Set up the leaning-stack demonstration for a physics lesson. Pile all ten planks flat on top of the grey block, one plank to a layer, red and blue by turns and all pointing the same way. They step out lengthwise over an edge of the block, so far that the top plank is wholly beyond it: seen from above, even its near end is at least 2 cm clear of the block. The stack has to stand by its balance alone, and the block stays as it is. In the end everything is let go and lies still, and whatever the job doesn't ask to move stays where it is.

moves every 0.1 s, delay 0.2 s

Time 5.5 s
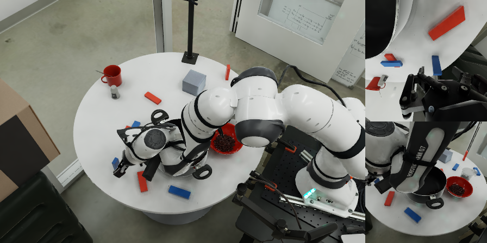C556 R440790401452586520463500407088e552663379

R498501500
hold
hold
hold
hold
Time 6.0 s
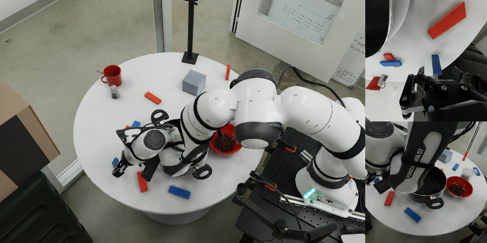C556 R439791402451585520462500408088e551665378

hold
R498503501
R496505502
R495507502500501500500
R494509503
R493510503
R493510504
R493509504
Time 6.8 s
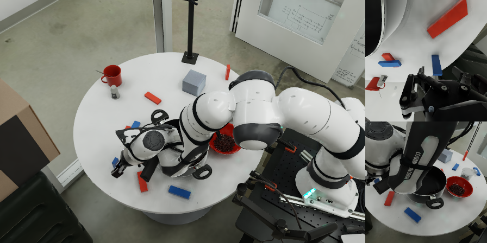C556 R438792402451585520461500408088e551666379

R495506504
R497504504
R499502504
R500501503
R500501503
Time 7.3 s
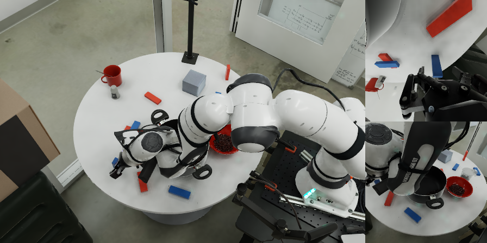C556 R436794402450584520461500408088e550669379

R501502502
R501502501
hold
hold
hold
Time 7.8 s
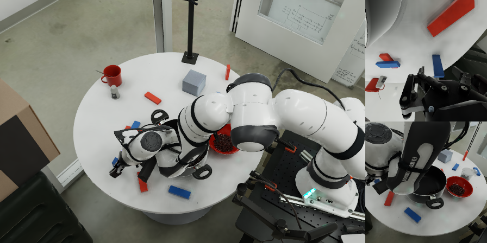C556 R436794403451585521460500408088e550669379

hold
hold
hold
R501500500500501500500
R502501499
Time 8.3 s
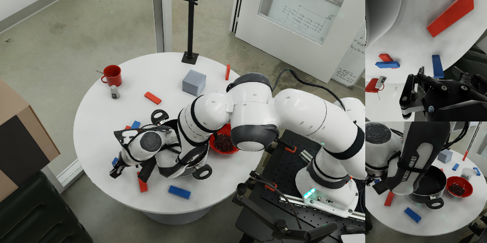C556 R436795403452585521461500408088e550670380

R502500499499501500460
R502500499499501500460
R502500499499501500460
R502500499499501500460
R502500499500501500460
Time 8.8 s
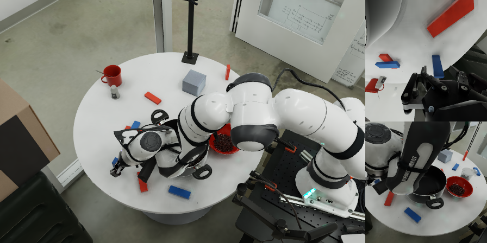C556 R436795403452585521461500408070e550670380

R502500499500501500460
R502500499500501500460
R502500499500501500465
R502500499500501500471
R502500499500501500471
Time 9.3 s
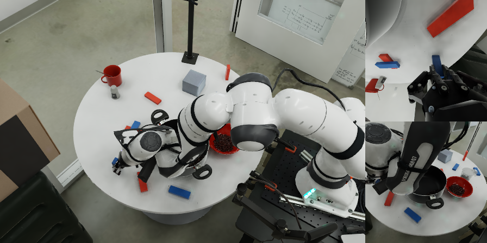C556 R436795403452585520461500408029e550670380

R502500499500501500471
hold
hold
hold
hold
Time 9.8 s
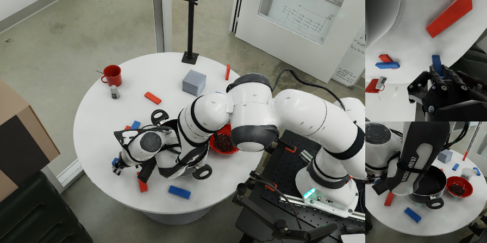C556 R436795402452585521460499408029e550670379

R501488501
R501476501
R501453500
R501433500
R504417501
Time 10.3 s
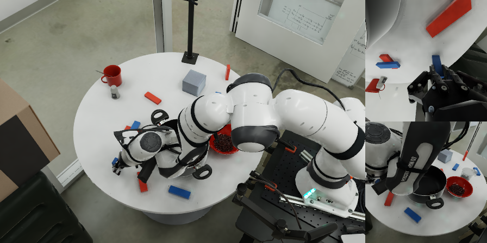C556 R435793402451585521459499409029e550668379

R508410501
R519416512500497497490
R528424523500497496490
R532447528502492490490
R532466528504488484490
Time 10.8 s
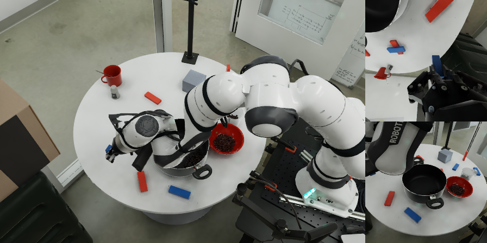C556 R434767404451584522458500409029e558652381

R531481530505484481490
R529489532505482480490
R520492524504486486490
R519493527504487487490
R518493530504487487490
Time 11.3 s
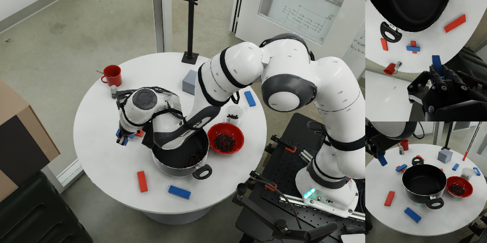C556 R446758416466592522471512405029e566641390

R517493530504488488490
R517491536504487487490
R518490540505487486490
R516490536504488487490
R516490538504487487490
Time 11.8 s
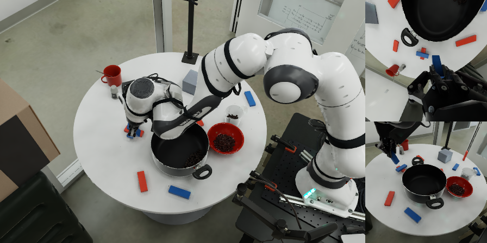C556 R456760426480595523486521403029e569640394

R517491539504486486490
R514491537504487488490
R515492540505487488490
R516493543506486487490
R513494541506487487490
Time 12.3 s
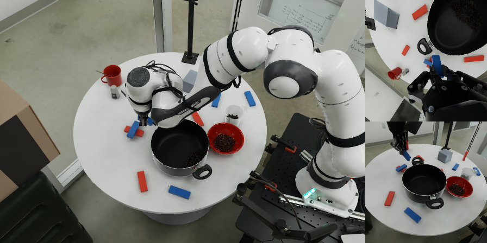C556 R466760438495596526504526404029e570640398

R514495544506487487490
R514496547507486486490
R511497545506487487490
R512498547506487487490
R513499549507486486490
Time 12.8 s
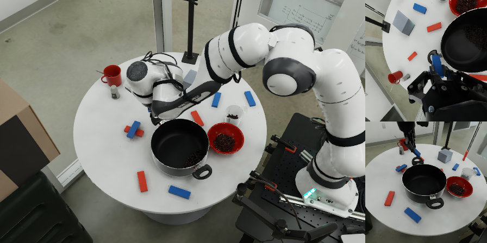C556 R476760450508595531522529407029e570640400

R511498546506487487490
R512499547506487487490
R514498549506487486490
R512498546506488487490
R513498548506487486490
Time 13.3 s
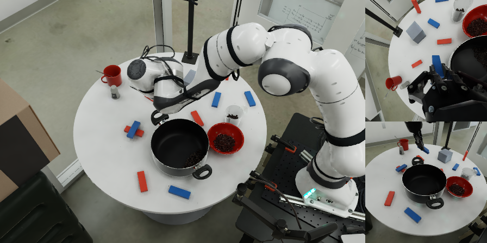C556 R485761463520590539540529413029e569643402

R514498549507486486490
R511498546506487487490
R513498547506487486490
R514498548506487485490
R512497545506488487490
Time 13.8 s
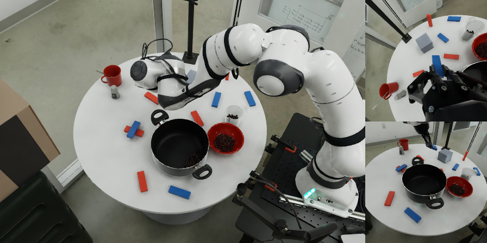C556 R494762476529583547556525421029e568645404

R513498547506487486490
R514498549506486485490
R512498545506487486490
R513499547506487485490
R514499548507485483490
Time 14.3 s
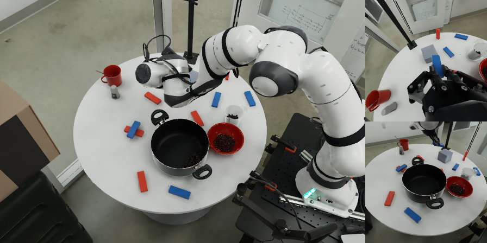C556 R503763490536574557570518431029e567648406

R509498540506488486490
R506500535506487485490
R503501531506485483490
R504508534506486485490
R508516537505489488490
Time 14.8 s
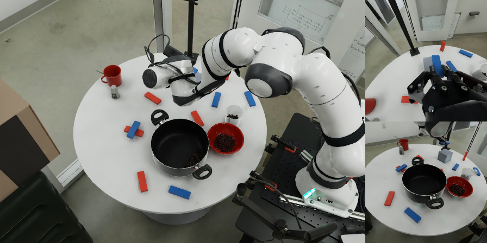C556 R511764502541563566581508443029e565652408

R506517534504492492490
R501524530503494495490
R494527525501494498490
R490528521501495500490
R489527520501495501490
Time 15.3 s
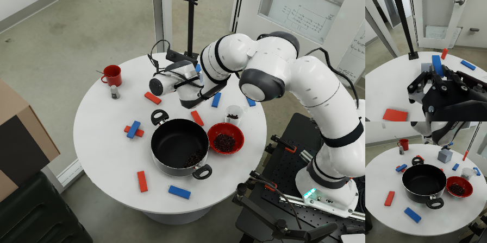C556 R518770509543554572586499449029e563657409

R489523519501496502490
R488517518501496503490
R487514516501497503490
R487512515501497503490
R487511514501497503490
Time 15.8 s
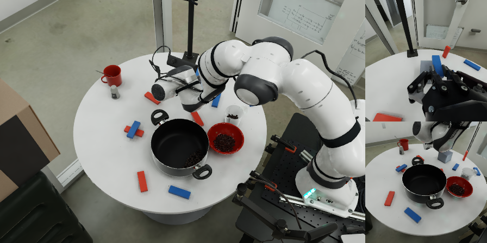C556 R519778511543553573587496451029e561663411

R487512513501497504490
R487513513501497504490
R488513513501497504490
R488510513501497503490
R488508513501497503490
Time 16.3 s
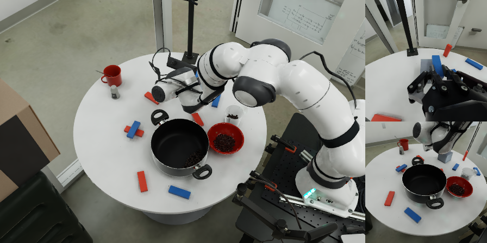C556 R519781512543553573587497451029e560666412

R488505513501497503490
R488504513501497503490
R488503513501497503490
R488503512501497503490
R490503510500498503490
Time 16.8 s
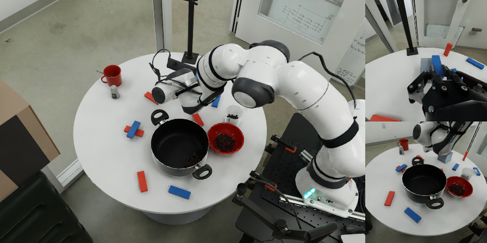C556 R518783512543553573587497451029e560667412

R493504507
R496503503
R498502500
R499500498
R499499497
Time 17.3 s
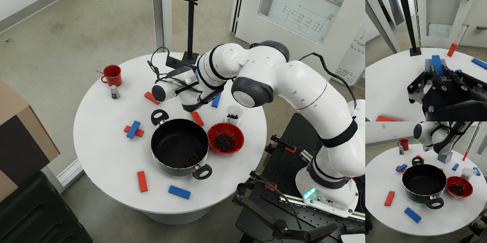C556 R516784516540554574588499453029e560669414

R500499498
R501498499
R502498499
R502498499
R502498499
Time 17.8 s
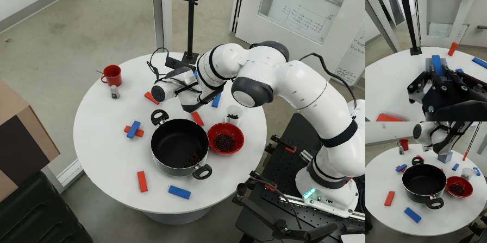C556 R515784515539554574588500453029e560669414

R502498499
R502498499
R502498499
R502498499
R502498499
R502498499
R502498499
R502498499
R503501500
R504504500501500500490
R505507501
R505507501
R502506501
R500505501
R499505501
R499505501
R499505501
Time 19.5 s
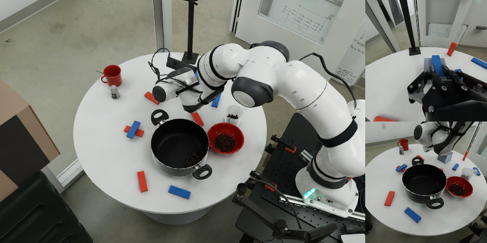C556 R517785515540554574588499453029e560669414

R499505501
R498504501
R498503501
R497502501
R497501501
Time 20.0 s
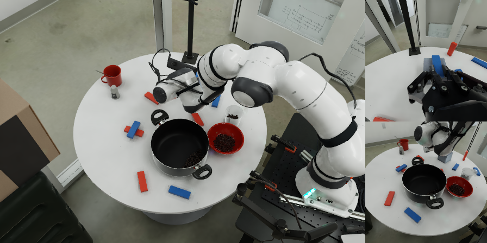C556 R517786515540553574588500453029e560670414

R498500501
R498500501
R498500501
hold
hold
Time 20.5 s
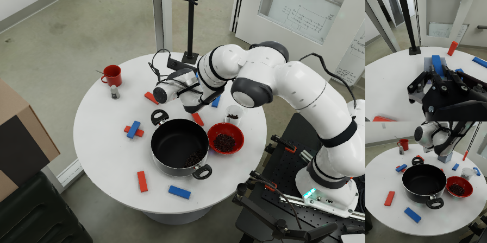C556 R517786515539554575588500453029e560670414

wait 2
R500500501501501500534
R500500501501501500535
R500500500500501500534
R500500500500501499526
R501499499500501499516
R502499499500501499507
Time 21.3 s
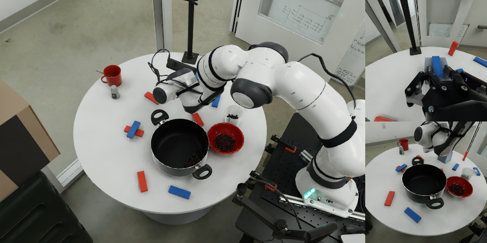C556 R516786516539553575588501453052e560671414

R502499499
R502499499
R502499499
R501500498
hold
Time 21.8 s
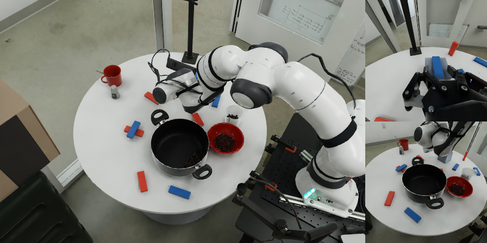C556 R516786516540553575588501453064e560671414

hold
hold
R500488500499500500511
R500475500499500500511
R508463503498501502522
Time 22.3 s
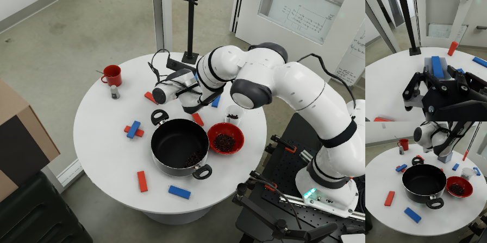C556 R517786516540553575588500453065e560670414

R517454505496502505513
R523462504492506511512
R526474502488508516500
R528488501485509520500
R529497500484510522500
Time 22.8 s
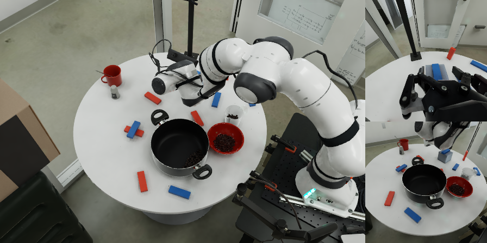C556 R518776519541555573586504449088e563664415

R530501500483510523500
R530502499484510524500
R529501499484510524500
R529500498485510524500
R527498498485510524500
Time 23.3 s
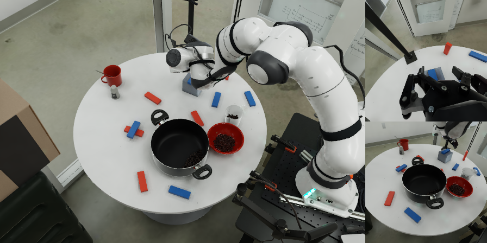C556 R527775523536574558575514436088e572656422

R526498498486510525500
R526497498486510525500
R526496499486510524500
R526495499487510524500
R525495500488510524500
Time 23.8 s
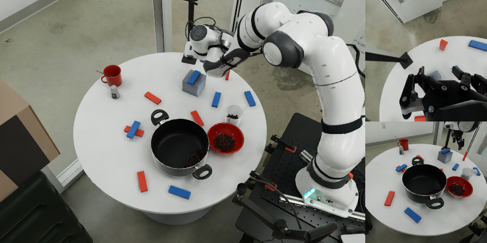C556 R538778527518591536557520420088e587651431

R524494500488510524500
R524494501488510524500
R524494502489510524500
R524495504490510523500
R524497505490510523500
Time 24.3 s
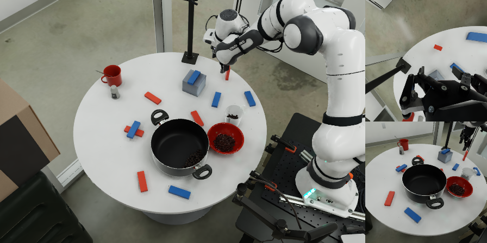C556 R548779530496598517537518409088e604650440

R522499506490510523500
R521501507490511523500
R521502508490511523500
R516502507489511522500
R512501507489511522500
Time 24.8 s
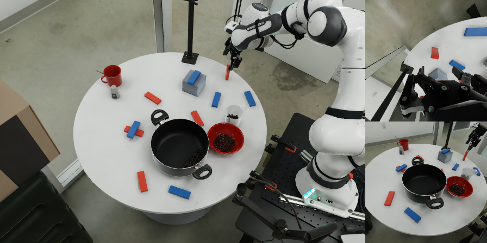C556 R557779533472596506519512403088e621651445

R509507508492508517500
R508512509495505512500
R507515508497502508500
R504514507498501505500
R501507505500500504500
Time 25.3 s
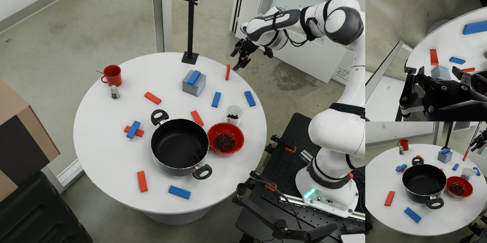C556 R565782535450587499503501400088e637659449

R500505505
R500503503
R501504503
R501505503
R501507503
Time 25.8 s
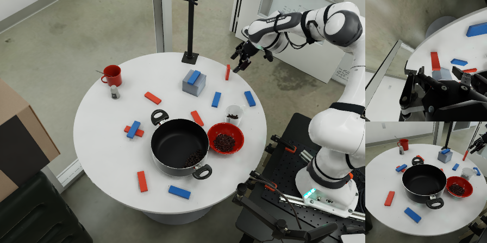C556 R565787536447585498502499400088e639665450

R502507503
R502505503
R502502504
R502500504
R502498504
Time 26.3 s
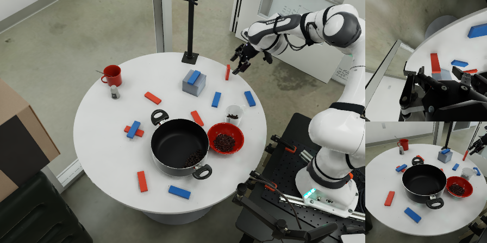C556 R565790536446584497502498400088e639667451

R502498504
R502498504
R502498503
R502499502
R502499501
hold
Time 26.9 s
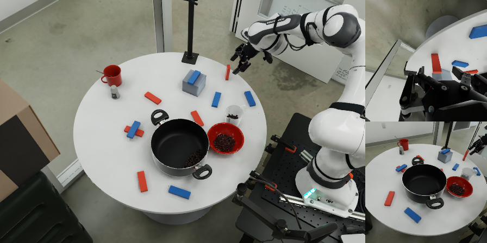C556 R565790537446584498503499400088e640667451

hold
hold
R501500498
R501500498
R501500498
R501500498
R501500498
R501500498
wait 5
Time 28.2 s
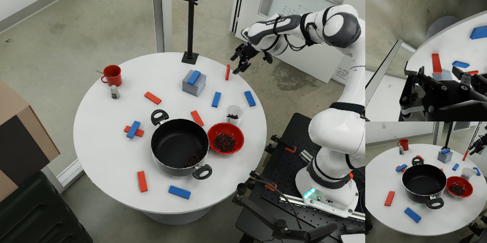C556 R565790537447584499503500400088e640667451

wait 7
R498504500
R496506500
R494509500
R493511501
R492513502
R491515503
R491515504
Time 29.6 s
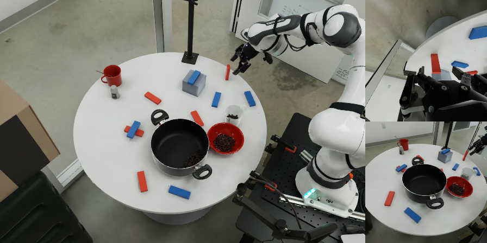C556 R565790536447585498503500400088e640667451

R493514504
R495512505
R497510506
R497509507
R497509507
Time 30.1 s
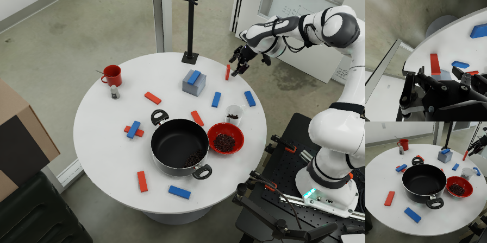C556 R563792535446584498503500400088e639668452

R497508506
R497506506
R498504505
R499501504
R500500502
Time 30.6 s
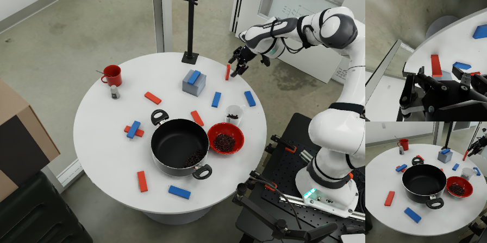C556 R563794536447585498503500400088e638669452

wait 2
R501499498
R500499498
R500499498
R500499498
R500499498
R501499498
R500499498
R500499498
R501499498
R500499498
R500499498
R500499498
R501499498
R501499498499499499460
R501499499500499499460
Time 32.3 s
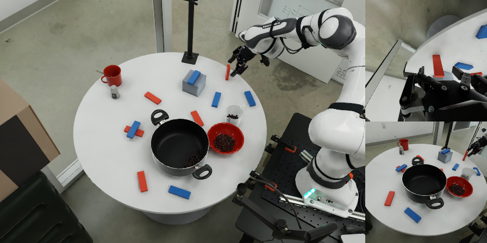C556 R563794537447585499503500400088e638671453

R501498499500500499460
R501498500500500500460
R501498500500500500460
R501498500500500500460
R501499500500500500460
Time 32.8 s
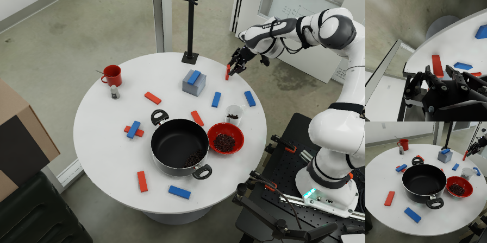C556 R563794537447585498503500400049e638671452

R500499500500500500466
R500500499500500500471
R500500499500500500471
R500500499500500500471
hold
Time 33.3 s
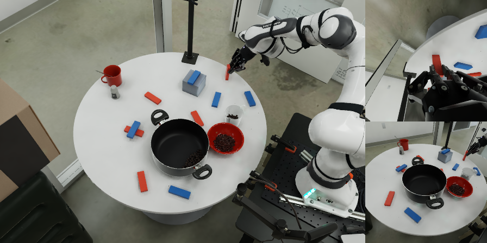C556 R563794537447585498503500400029e637670452

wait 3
R500488500
R500476500
R494466497501498497490
R488459493503497494490
R483467489507493489490
R481477487510491484490
R480488486512489480490
R478494488514489478490
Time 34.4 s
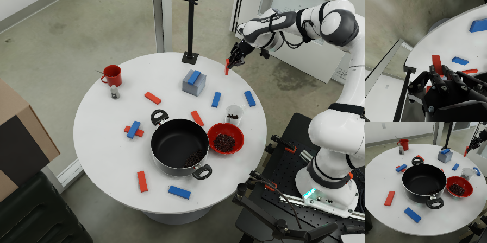C556 R560783536452588499508503400029e634661450

R476495489515488479490
R476495489515488479490
R476494490515488480490
R477494490515488480490
R476494490515488481490
